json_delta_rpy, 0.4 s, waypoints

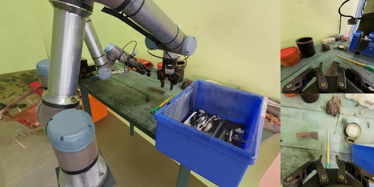R 540 -94 106, -2 -1 -100, 32 -95 0, 52. L 562 114 116, 67 -52 -53, -61 -79 0, 52. Camera -23 -685 503, 48 74 -48, 84 -54 1

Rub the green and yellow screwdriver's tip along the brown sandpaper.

{"right": {"position": {"x": 1.0, "y": 0.3, "z": 1.6}, "rotation": {"roll": 0.0, "pitch": -0.2, "yaw": 0.0}}, "left": {"position": {"x": -0.1, "y": 0.0, "z": -0.2}, "rotation": {"roll": 0.0, "pitch": 0.1, "yaw": 0.0}}}
